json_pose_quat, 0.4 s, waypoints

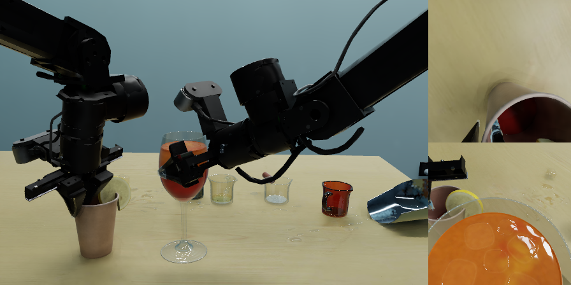R 238 48 150, 52 75 -42, 82 -57 0, 87. L 214 211 84, 25 22 -94, 86 -49 11, 10. Camera -332 -7 320, 97 2 -23, 2 -100 0
{"right": {"position": [0.238, 0.048, 0.150], "rotation": [0.248, -0.746, -0.394, -0.476], "gripper": 0.087}, "left": {"position": [0.214, 0.211, 0.084], "rotation": [0.032, -0.848, -0.503, -0.166], "gripper": 0.010}}

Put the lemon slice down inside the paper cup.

{"right": {"position": [0.238, 0.048, 0.151], "gripper": 0.088}, "left": {"position": [0.215, 0.214, 0.085], "rotation": [0.038, -0.847, -0.501, -0.173], "gripper": 0.028}}
